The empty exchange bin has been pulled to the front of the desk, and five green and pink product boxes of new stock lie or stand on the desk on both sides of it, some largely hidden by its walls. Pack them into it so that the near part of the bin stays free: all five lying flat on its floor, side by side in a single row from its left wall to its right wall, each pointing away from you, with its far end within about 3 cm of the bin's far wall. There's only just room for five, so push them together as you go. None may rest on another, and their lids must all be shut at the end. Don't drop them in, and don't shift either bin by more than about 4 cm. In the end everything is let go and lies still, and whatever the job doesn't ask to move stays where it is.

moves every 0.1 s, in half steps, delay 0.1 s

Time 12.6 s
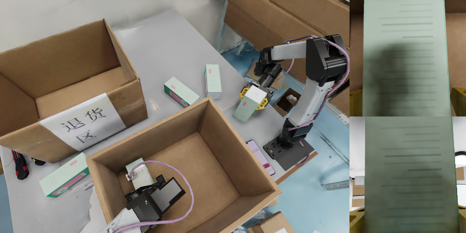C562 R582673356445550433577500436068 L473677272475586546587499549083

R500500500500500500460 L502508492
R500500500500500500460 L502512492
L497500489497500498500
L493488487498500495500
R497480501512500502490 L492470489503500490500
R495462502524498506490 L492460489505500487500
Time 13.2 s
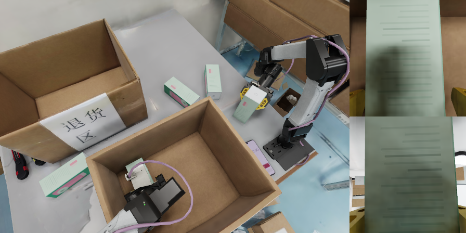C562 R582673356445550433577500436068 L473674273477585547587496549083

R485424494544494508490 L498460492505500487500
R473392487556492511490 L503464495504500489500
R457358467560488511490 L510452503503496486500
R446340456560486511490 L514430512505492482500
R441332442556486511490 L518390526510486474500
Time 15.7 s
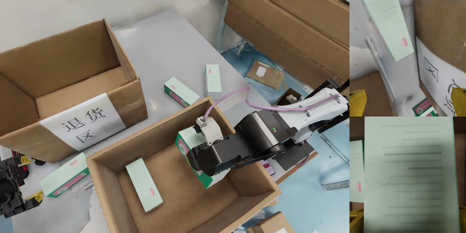C562 R519641292462590523585523548068 L398636273498589545461457581083

R451602546528506511490 L421590511509470468500
R461584545524504511490 L436580512508476473500
R467572548522504510490 L440578513507478474500
R469550540519504511490 L454566513506484476500
R470538534517504510490 L464556512507486479500
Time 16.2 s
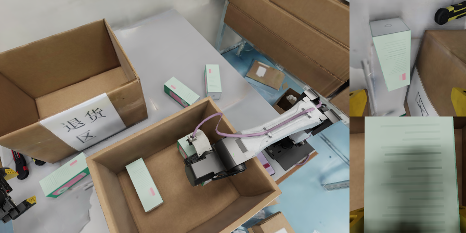C562 R520668297474590535586505550068 L382653270500589545437465570083

R471526527517502510490 L482538515507494483500
R474520527516502509490 L497526514505498487500
R476510528516502509490 L504518514504500489500
R476502526515502510490 L505518512503500490500
R477498524513502510490 L506520510501500489500
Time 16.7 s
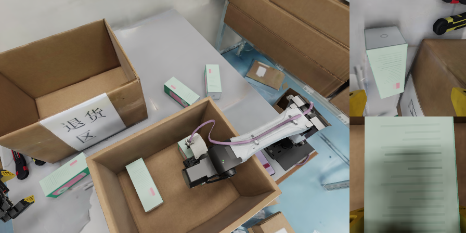C562 R520677298478589539587499550068 L378656270502588547433466566083

R477498521510502510490 L507520508501500489500
R479496521509502509490 L506518506500500491500
R480496519509502509490 L505512503501500494500
R481496517507502508490
R480496519507502508490
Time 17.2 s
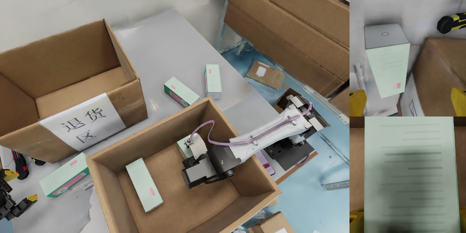C562 R519677299477589541587499550068 L379658271505588548432468566083

R483494518507502508490
R486494513505500507490
R492492507504500505490
R495492502
R496492500
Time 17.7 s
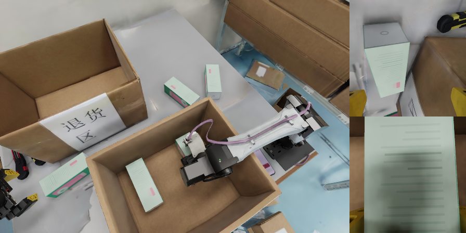C562 R518678301476587543587499549068 L379658271506587548432468566083

R497490498
R497492498
R497492498
R497492498
R497492498
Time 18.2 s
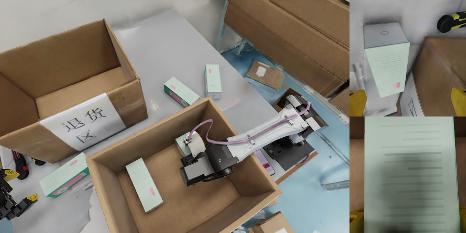C562 R518678302476587544587499549068 L379658271506587548432468566083

R497494498
R495494497
R497494498
R497494498
hold
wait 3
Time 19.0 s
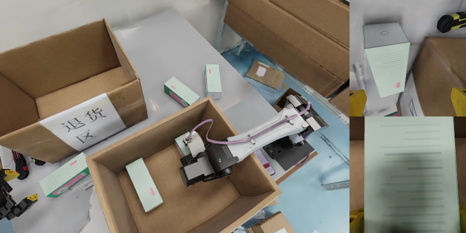C562 R517677301475586544587500549068 L379658271506587548432468566083

hold
R500498500500500500516 L505518503493502496511
R500498500500500500516 L510536506488504493511
R503486502498500503515 L518564512480508487507
R512480500495500504500 L525582516473510483500
R513464498492500507500 L532588520472512480500
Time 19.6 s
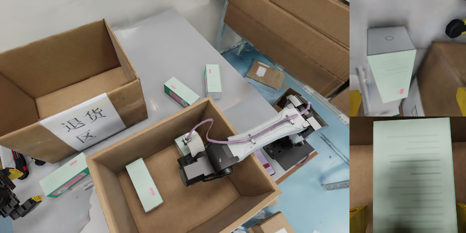C562 R516675302473585544587502549083 L380667272512591540431479569094

R513452498491500511500 L532584520473512483500
R508448498491500511500 L524568523480510487500
R505448496494498510500 L519554524485510490500
R495430493496498511500 L511534525490508494500
R487404490497496517500 L508522523493506496500
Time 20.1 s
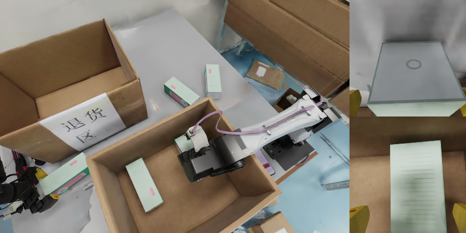C562 R515664302465584542586512549083 L385682274525594524434498575094

R481366494502494522500 L504508518
R481346496505492524500 L503500515
R484334507510492524500 L500496512
R490338517511490522500 L500494512
R506360542513492514500 L500494512
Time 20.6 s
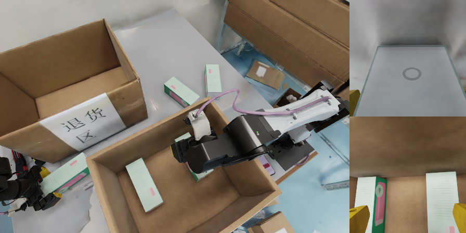C562 R507633301446573542581531550083 L386685275527594521435501576094

R516384562512494507500 L500494512
R535420593511500497500 L501496510
R550438617509504491500 L503498504
R567472635504508484500
R575492640498510483500
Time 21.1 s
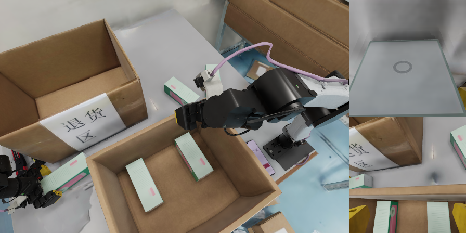C562 R511609318441565548579535550083 L386684277526594522436500577094

R575536638489510478500
R566570628484510475500
R550600615479510477500
R536612607476510482500
R530620599475510488500
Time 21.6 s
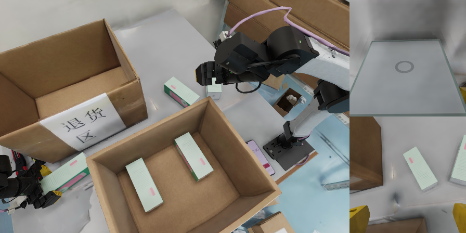C562 R529614352461573557591524533083 L386684276526594521436500577094

R525620599475510495500
R524620596478510499500
R521618594478510502500
R517610585481508505500
R514602578484506507500
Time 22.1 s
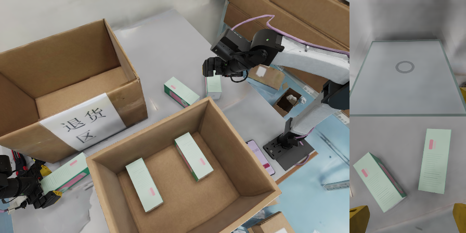C562 R542638376480582553598515513083 L386684276526594521436500577094

R507594566486502508500
R503586557486502508500
R495578543487498507500
R491574532487498507500
R486558513488494505500
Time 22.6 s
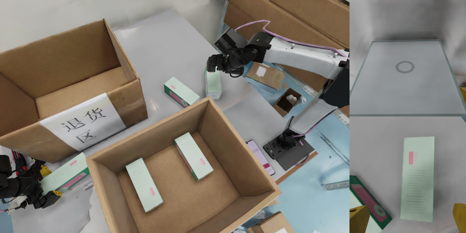C562 R549651391485584552599516503083 L386684276526594521436500577094

R484542500490492506500
R481534494490492506500
R483534490488492505500
R485534490489492503500
R488534489489494503500
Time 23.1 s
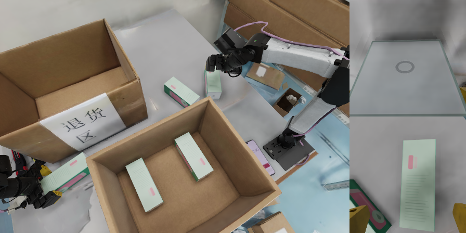C562 R549653393484584552598517504083 L386684276526594521436500577094

R490532490490494501500
R492520493492496502500
R495508497
hold
hold
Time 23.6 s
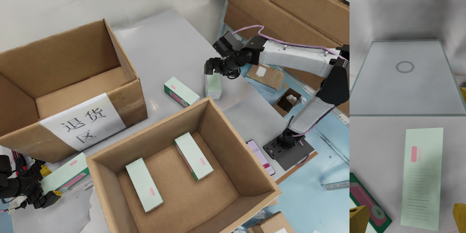C562 R547658391481586547598518506083 L386684276526594521436500577094

hold
hold
hold
R503518506498502495512 L500500500500500500460
R504534514496504491512 L500500500502500501460
R505564524491506483506 L500500500500500500460
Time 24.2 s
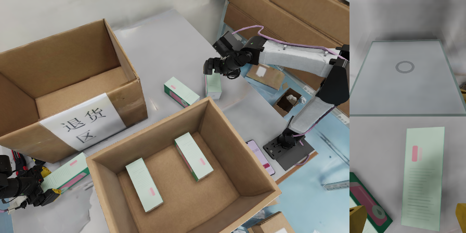C562 R547658392481587546598518505091 L386684276526594521436501577072

R506582531488508480500 L500500500502500501460
R504584534487508482500 L500478500508506507460
R499574538489508483500 L502454501514510512460
R494554540493508487500 L505420498523526524490
R491544536496506491500 L508386493531542535490
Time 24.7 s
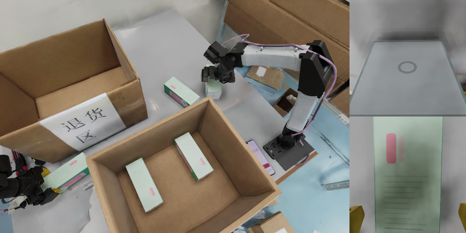C562 R549677396496593537600504500094 L386683276524595521437498578068

R497532526497504494500 L521362487533562544490
R497522521498504495500 L529354482533576548490
R495506518 L534354480530586553490
R492496514 L534352480530592558490
R494490510 L538352477530594560490
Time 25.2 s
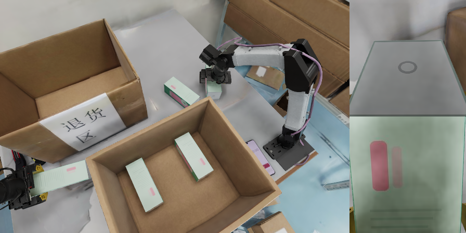C562 R549685399501594533600500497094 L390661273509595530475473593068

R495490509 L541350479530594560490
R495490509 L546350480532594561490
R497490510 L550350480532594561490
R499492506 L556350481534594562490
R503498504 L559350480536594563490
